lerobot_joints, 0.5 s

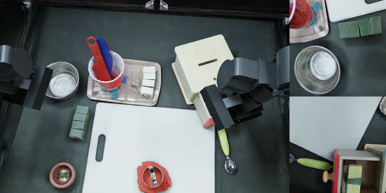R joints -10 76 65 -65 -4 -30, 30 -235 133, -4 26 -97, 91 42 7, 41. L joints 11 57 54 -68 -6 22, 52 309 135, 13 -30 -94, -95 22 -21, 42. Camera -197 -15 796, 35 2 -94, 6 -100 0
{"right_j1.pos": -10.4, "right_j2.pos": 75.8, "right_j3.pos": 65.2, "right_j4.pos": -64.8, "right_j5.pos": -3.8, "right_j6.pos": -29.7, "right_grip.pos": 55, "left_j1.pos": 11.2, "left_j2.pos": 56.9, "left_j3.pos": 53.5, "left_j4.pos": -68.3, "left_j5.pos": -5.7, "left_j6.pos": 22.2, "left_grip.pos": 57}

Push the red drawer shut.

{"right_j1.pos": 12.9, "right_j2.pos": 74.6, "right_j3.pos": 59.7, "right_j4.pos": -63.6, "right_j5.pos": 11.8, "right_j6.pos": -3.2, "right_grip.pos": 56, "left_j1.pos": 11.2, "left_j2.pos": 56.9, "left_j3.pos": 53.5, "left_j4.pos": -68.3, "left_j5.pos": -5.7, "left_j6.pos": 22.2, "left_grip.pos": 57}
